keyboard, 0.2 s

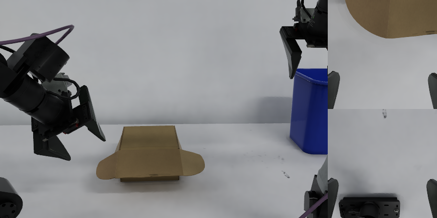R 353 149 660, 1 89 45, 100 0 -2, 87. L -175 280 538, 37 72 58, 87 -48 4, 87. Camera 464, 0 35 94, 100 0 0

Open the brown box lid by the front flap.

L> d39 f26 s13 i2 q2 l7
